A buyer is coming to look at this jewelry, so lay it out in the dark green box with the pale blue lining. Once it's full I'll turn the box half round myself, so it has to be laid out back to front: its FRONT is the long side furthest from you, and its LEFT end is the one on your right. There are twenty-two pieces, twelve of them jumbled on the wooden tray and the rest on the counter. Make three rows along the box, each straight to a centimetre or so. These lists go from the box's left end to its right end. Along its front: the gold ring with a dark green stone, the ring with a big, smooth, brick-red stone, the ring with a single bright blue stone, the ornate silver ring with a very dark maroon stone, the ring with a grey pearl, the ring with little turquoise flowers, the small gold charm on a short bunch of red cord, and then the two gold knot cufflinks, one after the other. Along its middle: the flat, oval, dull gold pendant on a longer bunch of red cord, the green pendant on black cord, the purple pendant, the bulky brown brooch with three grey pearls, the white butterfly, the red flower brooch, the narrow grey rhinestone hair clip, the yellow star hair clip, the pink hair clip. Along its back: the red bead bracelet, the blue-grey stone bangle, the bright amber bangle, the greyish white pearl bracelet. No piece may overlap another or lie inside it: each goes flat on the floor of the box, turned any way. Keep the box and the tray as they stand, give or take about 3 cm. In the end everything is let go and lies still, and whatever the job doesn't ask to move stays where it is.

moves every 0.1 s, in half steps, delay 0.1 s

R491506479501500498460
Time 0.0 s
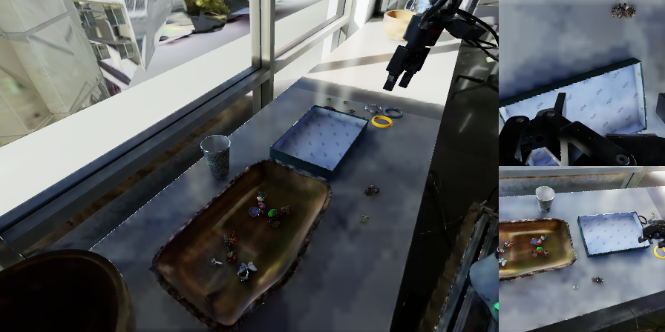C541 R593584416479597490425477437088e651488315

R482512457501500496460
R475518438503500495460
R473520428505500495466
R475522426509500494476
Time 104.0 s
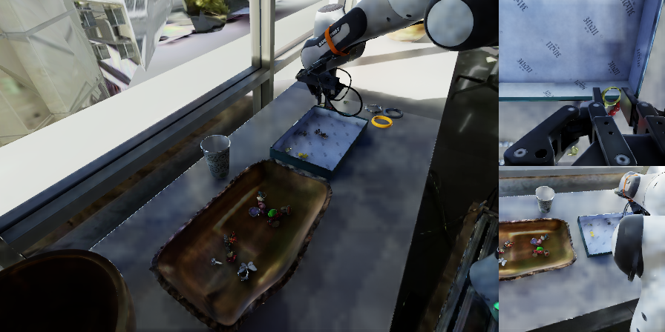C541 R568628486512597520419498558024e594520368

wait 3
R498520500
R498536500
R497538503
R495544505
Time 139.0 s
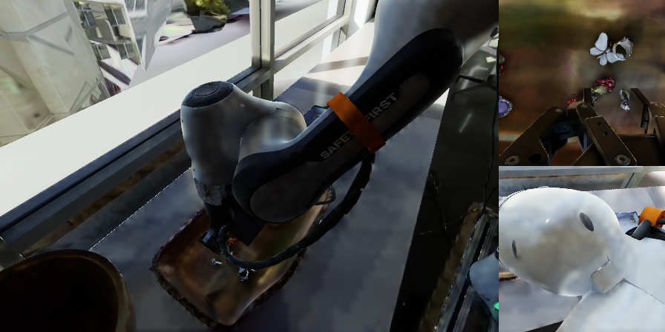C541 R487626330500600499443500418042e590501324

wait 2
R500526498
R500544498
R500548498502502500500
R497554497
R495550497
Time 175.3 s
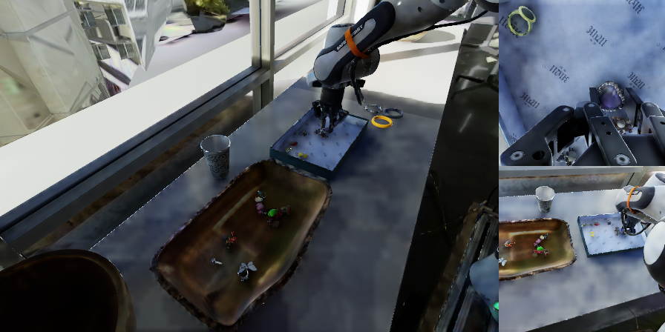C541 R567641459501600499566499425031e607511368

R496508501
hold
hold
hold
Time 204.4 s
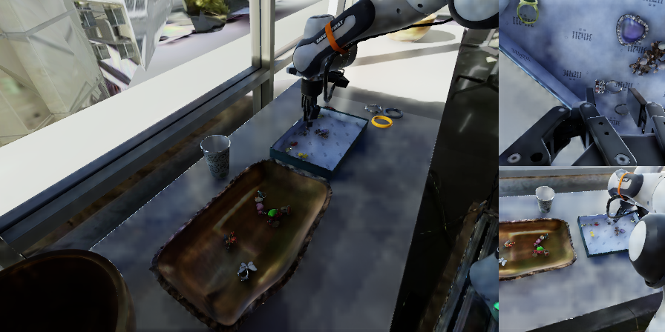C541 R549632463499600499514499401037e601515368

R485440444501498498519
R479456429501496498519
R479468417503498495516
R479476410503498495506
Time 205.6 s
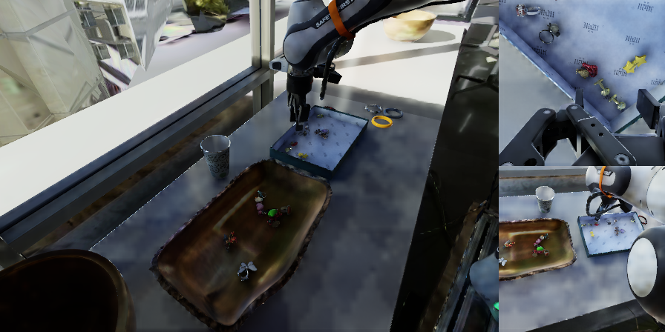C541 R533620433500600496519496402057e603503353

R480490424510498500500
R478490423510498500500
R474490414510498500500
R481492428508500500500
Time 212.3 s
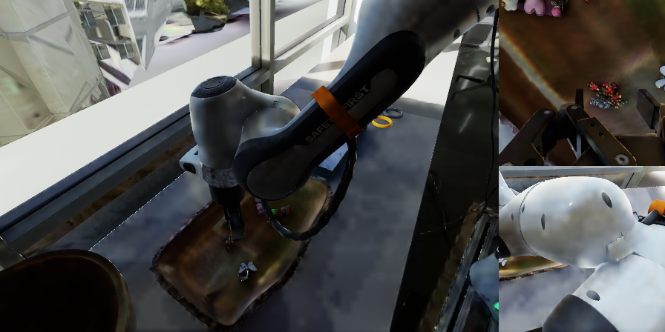C541 R487630343500600500527500404057e589504331

R491544498500510500500
R491532498500508500500
R491528498
R491526496
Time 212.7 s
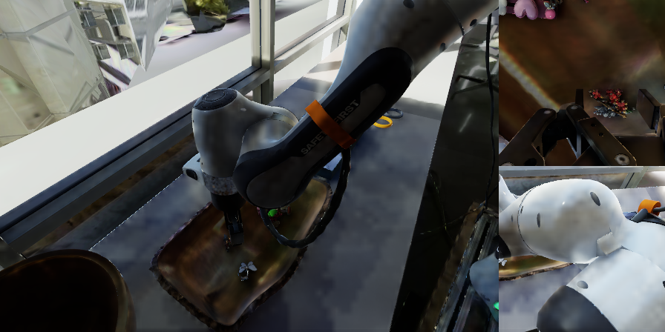C541 R487636344500600499522499403057e586506331

R491524496
R491524496
R491524496
R493522496
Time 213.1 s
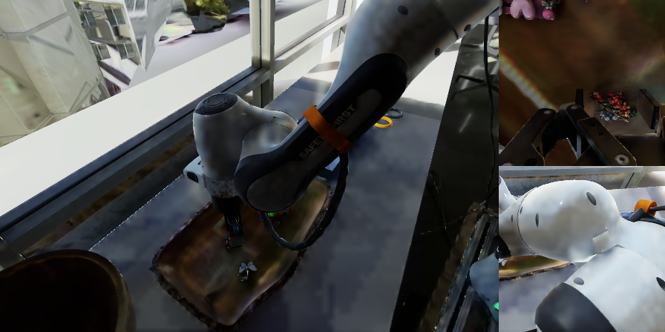C541 R487637344500600499522499402057e586506332

R495520495
R495516497
R495514497
R495512497
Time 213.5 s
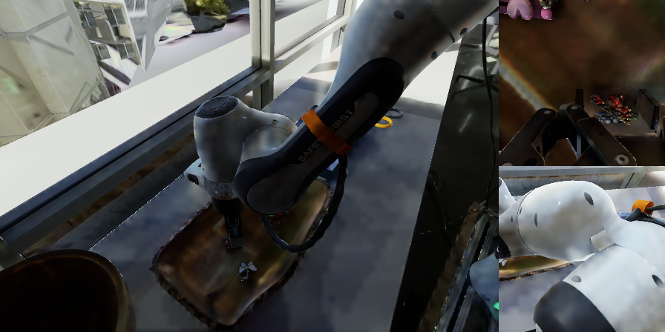C541 R487638344500600499522499402057e585507332

R495512495
R495512495
R497512495
R497508497
R498504499
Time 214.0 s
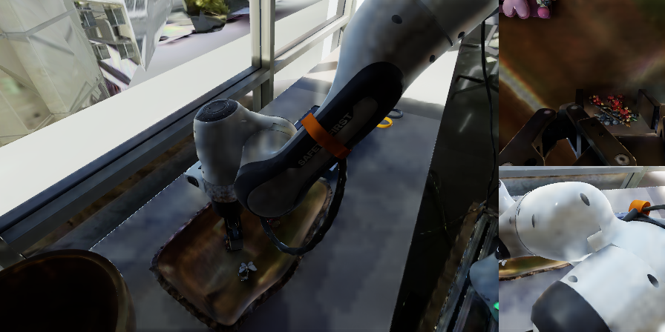C541 R487640343500600499521499402057e584507331

hold
R497498503
R497496503
R497496503
R498498500
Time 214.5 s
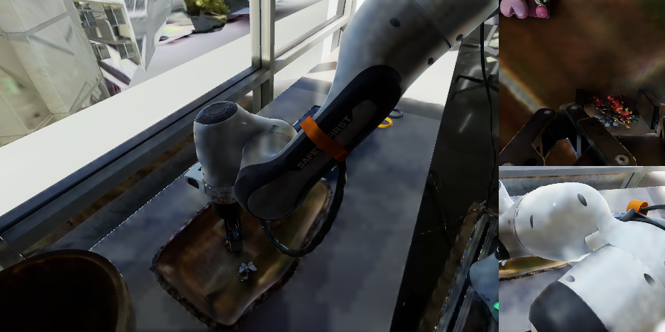C541 R487640343500600500521500402057e584508331

hold
hold
hold
R500500500500498500460
R500500500500498500460
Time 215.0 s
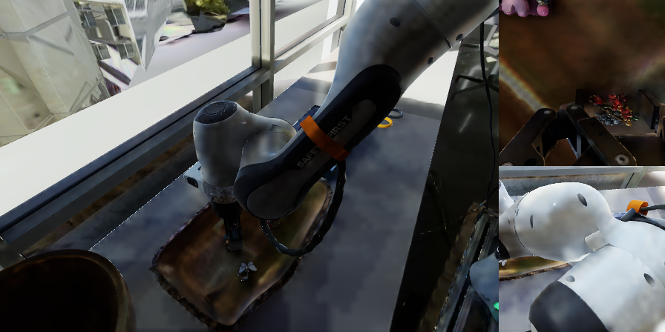C541 R487640343500600500521500402055e584508331

R500500500500498500460
R500500500500500500460
R502500500500500500462
R502500500500500500462
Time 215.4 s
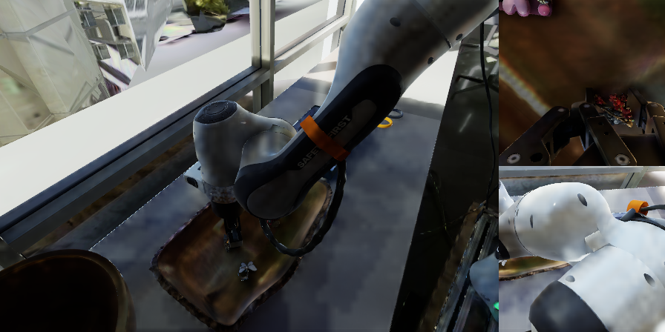C541 R487640343500600500521500402038e584507331

R502500500500500500462
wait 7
R502500500
R502474500
R502450500
R507428503
R512412507
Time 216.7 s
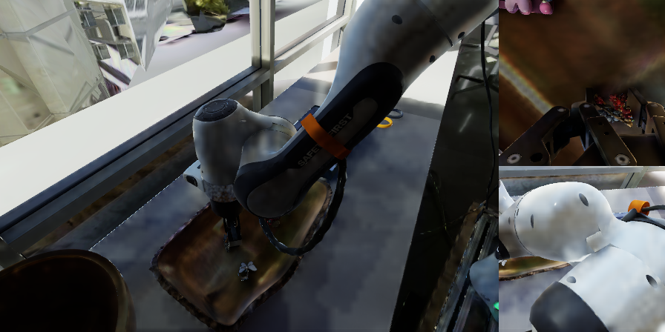C541 R486638343499600500521500402038e585507331

R528422524499514496490
R542436540497526497490
R554456555497536497490
R563472559495540497490
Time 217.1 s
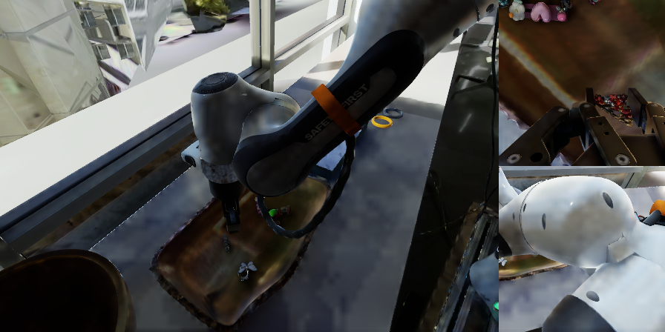C541 R487628348499600502516502401038e590503331

R569480558493542497490
R568480554493544497490
R566480553494544499490
R565480551494544499490
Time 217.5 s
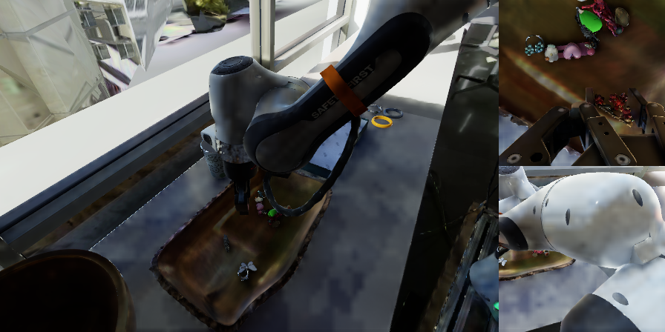C541 R495626360500600503494503400038e595500332

R563482549494544501490
R563482549494546501490
R561484550494546501490
R559486550494546501490
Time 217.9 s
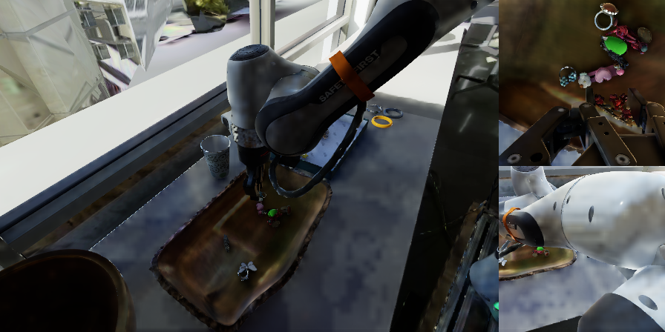C541 R502625369501600503476503403038e598498333

R557486551493544504490
R557488551493544504490
R555488551495544503490
R555490551495546503490
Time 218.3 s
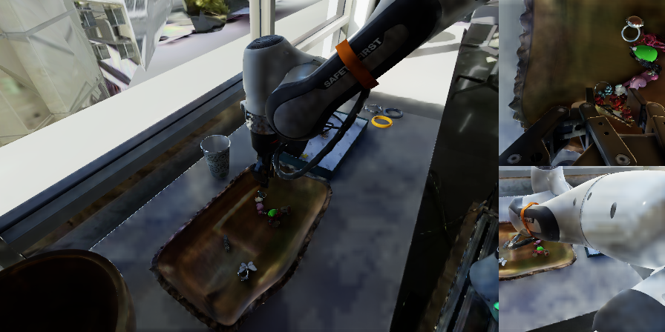C541 R510624379502600502456503410038e601497335

R552490549495546505490
R552492549495546505490
R551492550495544505490
R551492552495544505490
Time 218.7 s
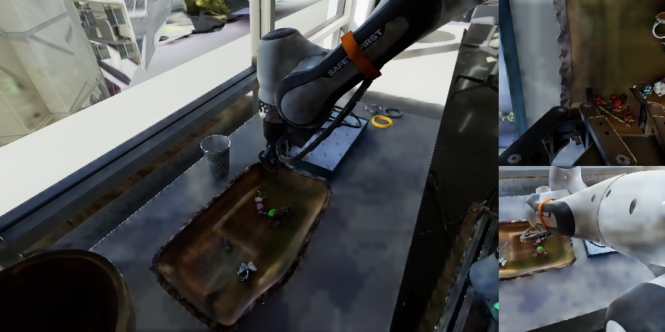C541 R517624389502600502438503421038e603496336

R549494552495544505490
R549494552496544507490
R547496551497546507490
R547496551497546507490
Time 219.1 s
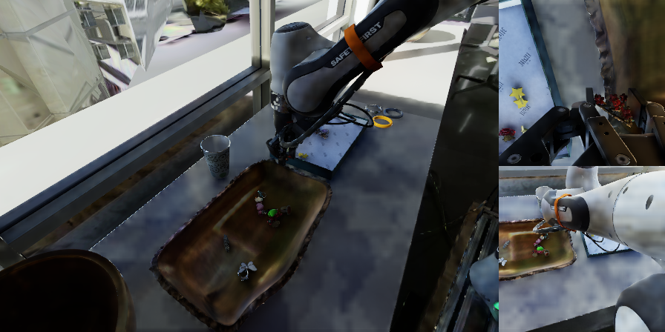C541 R525624400502600502422503438038e605496339

R547496551497546505490
R545496551495544505490
R545498553496544507490
R543500554496544507490
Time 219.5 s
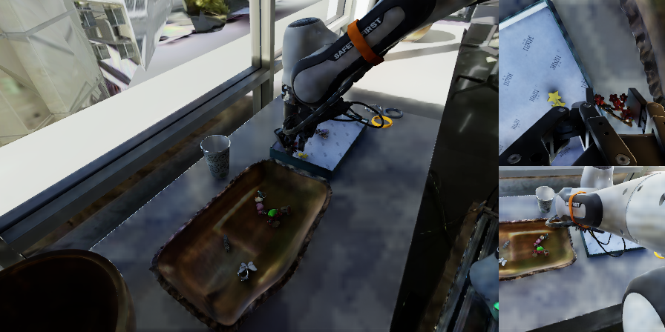C541 R532624408502600502412503453038e606496340

R542504556497546505490
R540506558497546505490
R536510559497544505490
R535514562497544505490
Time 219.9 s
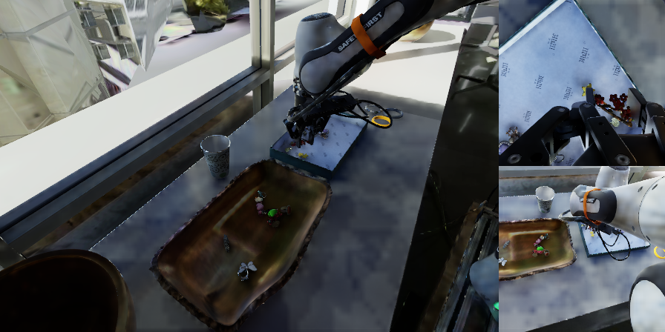C541 R541625418502600501403502475038e608496343

R519512547497532505490
R515512546497530505490
R510512543497530505490
R510512543497530505490
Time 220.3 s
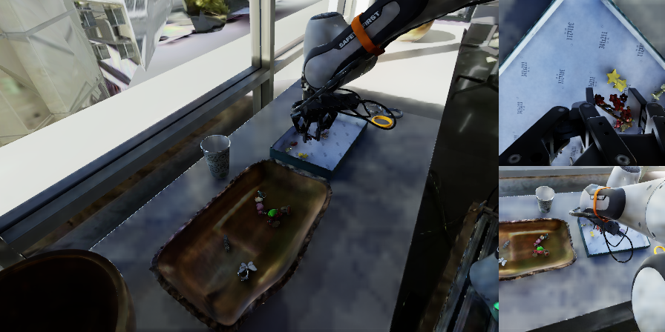C541 R546626424502600501401502488038e607497345

R504510534497522505490
R503512530499520504490
R500512525499518504490
R499512523497518505490
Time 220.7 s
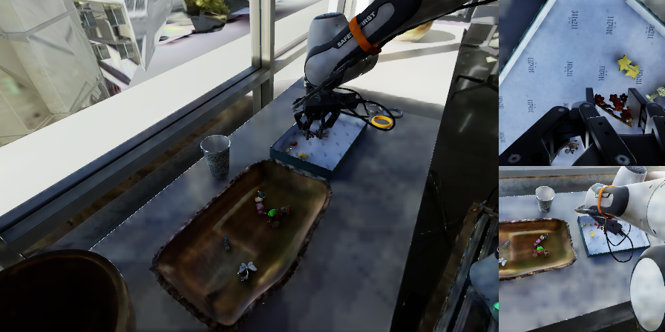C541 R548627429502600501400502498038e606498346

R499512523497516505490
R502512524497516505490
R502510524499516504490
R500510525499516504490
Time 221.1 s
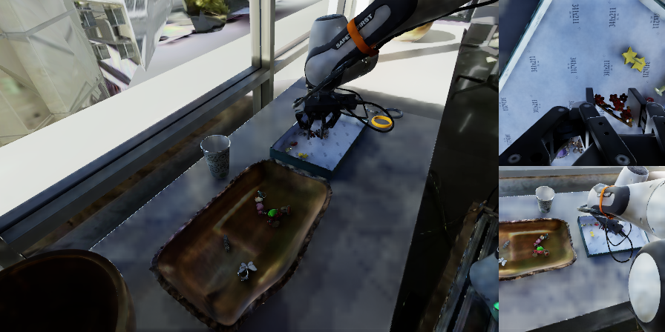C541 R550628431502600501400502504038e606499348

R496508519499512504490
R493506514497510505490
R492506510497508505490
R492504508497506505490
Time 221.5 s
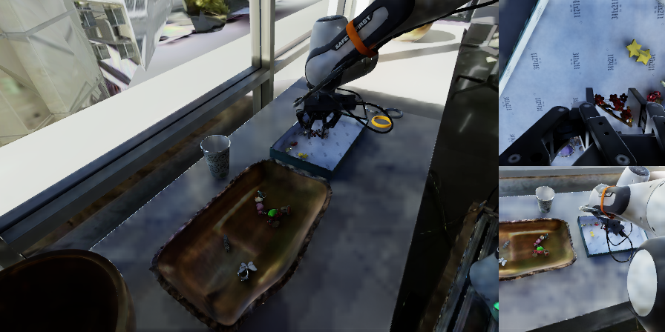C541 R551629432502600501400502507038e605500348

R492502508497506505490
R492502508497506505490
R492502508
R495502503
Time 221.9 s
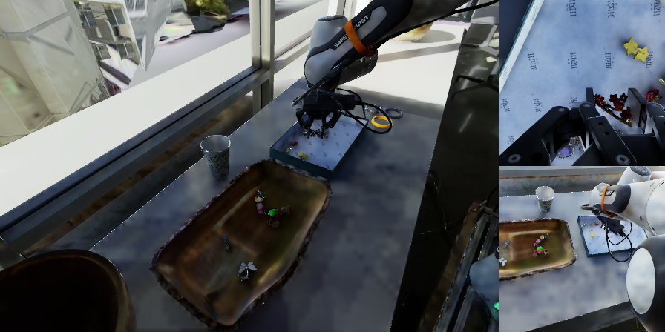C541 R550629433500600500401500510038e605500349

R496502501
hold
R499500496
R499498496
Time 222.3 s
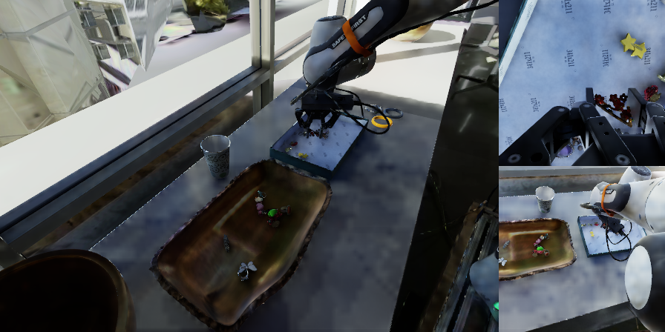C541 R550630434500600500401500511038e604501349

R501498496
R501498496
R501498496
R501498496
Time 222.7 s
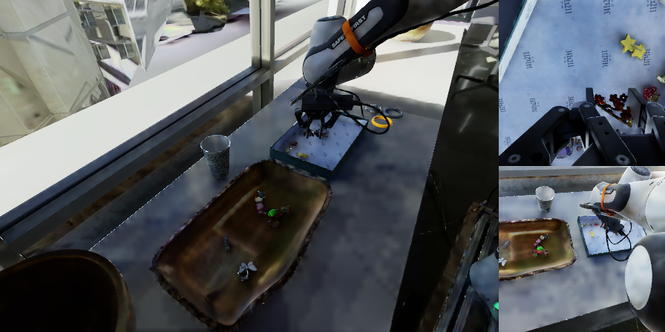C541 R549630434500600500401500510038e604501349

R501498498
R501498498
R503516497500494500490
R505532497500488500490
R505534497500490500490
R506542499502490500490
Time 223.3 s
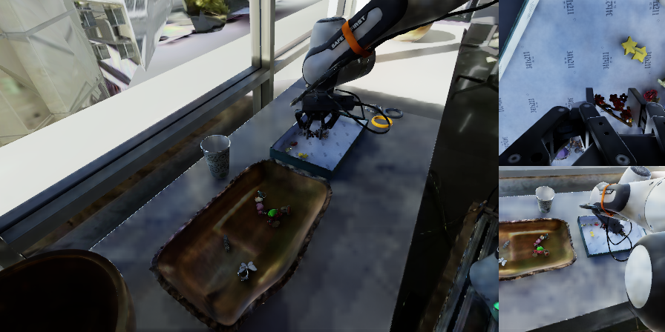C541 R550632433500600499400500506038e603501350

R504542501502490501490
R503540503504490501490
R503536503504490501490
R503532503504494501490
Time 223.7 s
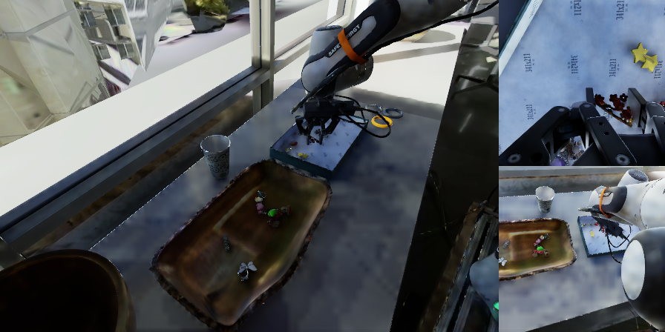C541 R550636433501600498400501502038e602503352

R501530504505496503490
R499526504505498503490
R499522506507500503490
R501520506507500503490
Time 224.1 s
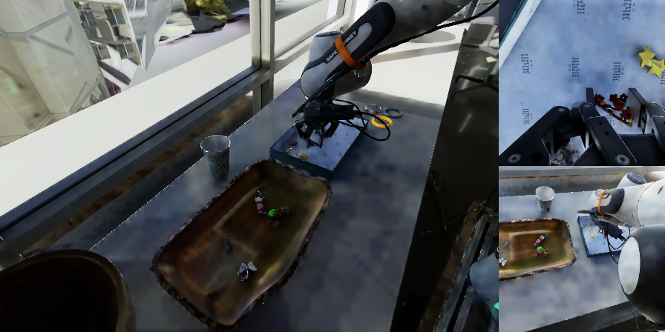C541 R551640433501600497400501500038e601504353

R501518504507500503490
R504516499
R504514499
R504510499
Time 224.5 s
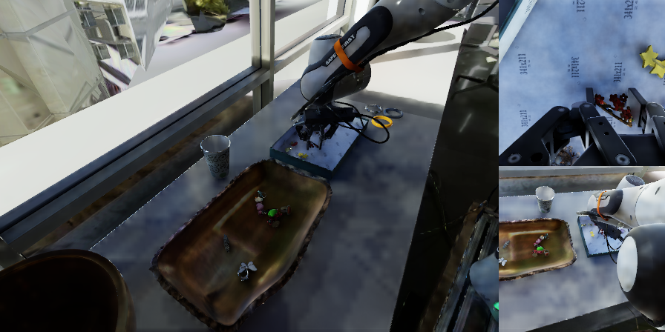C541 R551641433501600498400501500038e600505353

R502508501
R502508501
R502508501
R502508501
R502506500
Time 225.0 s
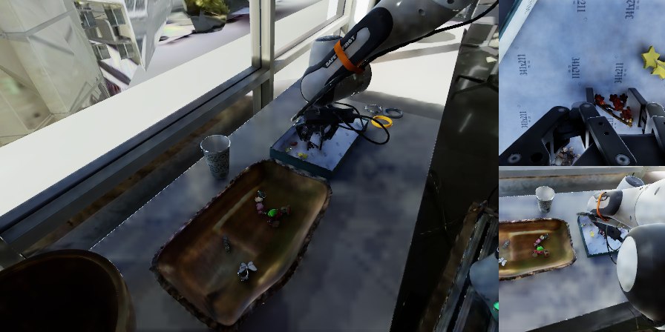C541 R551642433500600499400500500038e600505353

hold
hold
hold
hold
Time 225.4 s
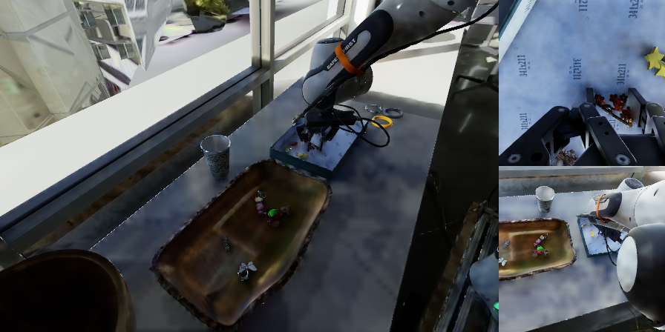C541 R551642433500600500400500500038e600505353

hold
hold
R500498498500500500514
R500498498500500500509
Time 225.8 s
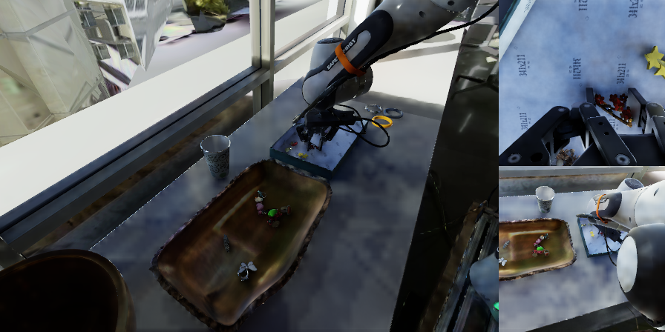C541 R551642433500600500400500500038e600505353

R500498498500500500509
hold
hold
hold
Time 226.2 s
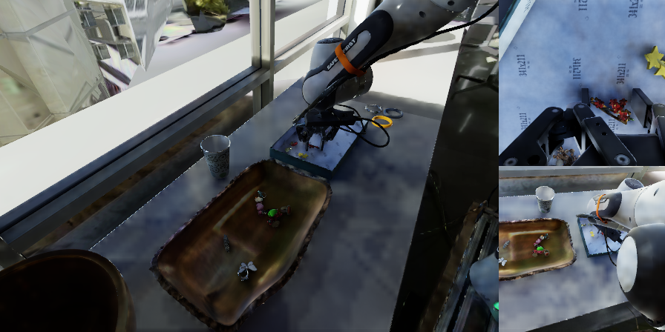C541 R551642433500600500400500500046e600504353

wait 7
R502476501
R502452500
R498432492
R495422481
